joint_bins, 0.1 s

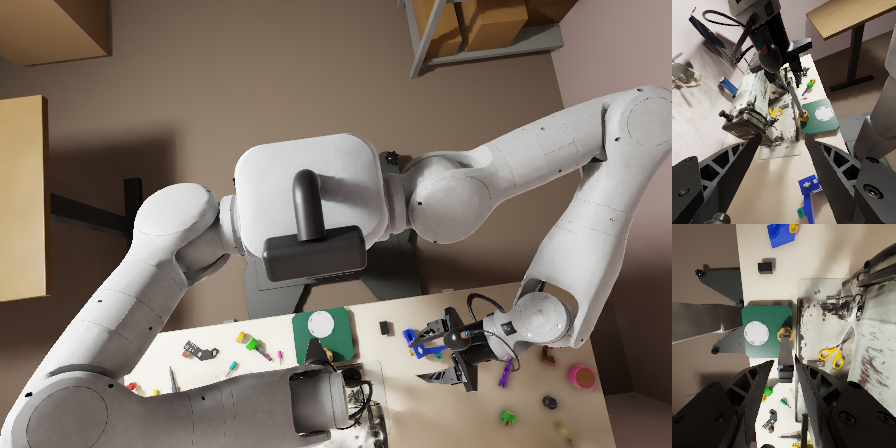R joints -142 70 139 -122 95 51 14, 284 -37 171, 0 0 -100, 100 -1 0, 32. L joints 38 18 -23 -135 -42 -9 -42, 281 154 260, 25 -75 -61, -92 1 -40, 59. Camera 113 18 1047, -16 2 -99, 14 99 0

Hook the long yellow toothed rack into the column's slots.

145 128 121 124 124 121 142 99 128 128 128 128 128 128 128 186
